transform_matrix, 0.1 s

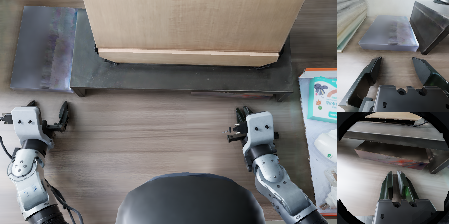R 287 -135 9, 89 19 -41, 21 -98 0, 10. L 292 303 9, 92 -2 -40, -2 -100 2, 68. Camera 106 29 712, 24 0 -97, 2 -100 0
right matrix: 0.401 0.210 0.891 0.287 0.083 -0.978 0.193 -0.135 0.912 -0.003 -0.410 0.009; gripper: 0.010
left matrix: 0.402 -0.017 0.916 0.292 0.009 -1.000 -0.023 0.303 0.916 0.017 -0.401 0.009; gripper: 0.068

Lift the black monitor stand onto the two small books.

right matrix: 0.212 0.074 0.974 0.281 0.023 -0.997 0.071 -0.186 0.977 0.007 -0.213 0.031; gripper: 0.024
left matrix: 0.200 -0.020 0.980 0.287 0.011 -1.000 -0.022 0.260 0.980 0.015 -0.200 0.033; gripper: 0.046
